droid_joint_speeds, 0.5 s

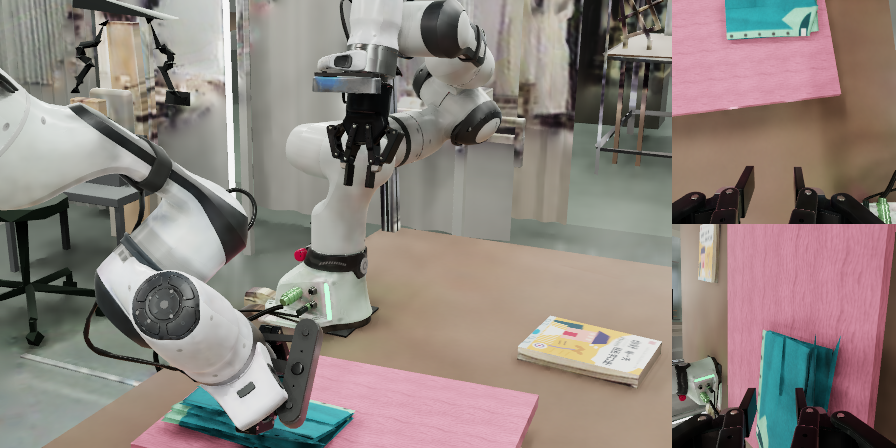R joints -83 29 127 -162 73 164 -34, 259 -156 197, -6 75 -66, 12 -65 -75, 38. L joints 71 88 -147 -158 38 89 -3, 154 296 369, 2 -31 -95, -100 4 -4, 37. Camera 819 -1105 776, -43 85 -30, 89 45 0

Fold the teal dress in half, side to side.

[-0.60, 0.06, 0.53, -0.05, -0.68, -0.24, 0.64, 0.58, 0.16, -0.09, -0.04, -0.02, -0.10, 0.10, 0.12, 0.57]
